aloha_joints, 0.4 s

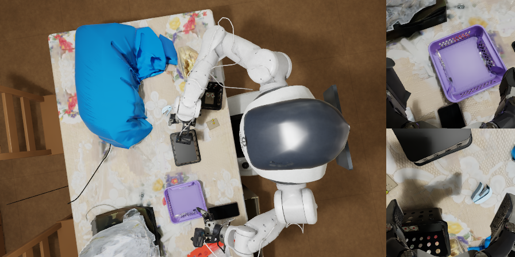R joints -43 -46 35 -118 -38 -13 88, 352 -118 142, 17 21 -96, 95 -30 11, 120. L joints 108 -79 -122 -134 51 -29 -61, 361 342 226, 79 -22 -57, -29 -96 -2, 120. Camera 304 -39 1348, 0 -4 -100, -99 15 0
[1.893, -1.376, -2.122, -2.342, 0.896, -0.514, -1.068, 1.00, -0.752, -0.802, 0.611, -2.068, -0.659, -0.222, 1.528, 1.00]

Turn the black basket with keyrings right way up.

[1.893, -1.376, -2.122, -2.342, 0.896, -0.514, -1.068, 1.00, -0.388, -1.011, 0.225, -1.869, -0.528, -0.177, 1.531, 1.00]
